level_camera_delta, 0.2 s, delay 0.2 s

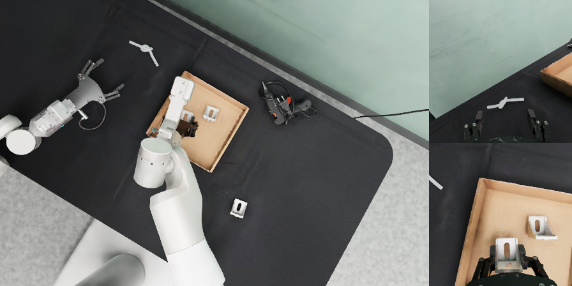R -78 838 125, 16 87 47, 95 0 -32, 35. L -267 808 232, 74 13 66, 59 35 -73, 70. Camera 889, 0 100 7, 100 0 0

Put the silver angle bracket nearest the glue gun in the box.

R500517500500500500465
